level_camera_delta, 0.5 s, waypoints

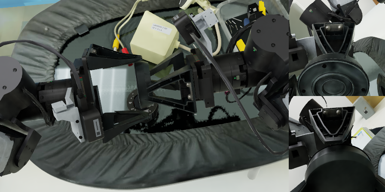R -29 539 233, -99 1 -14, -9 72 69, 63. L -48 535 227, 99 0 11, 8 70 -70, 91. Camera 700, -6 93 37, 100 7 0

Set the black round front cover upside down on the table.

R500501500500500500497 L503501505500497500499
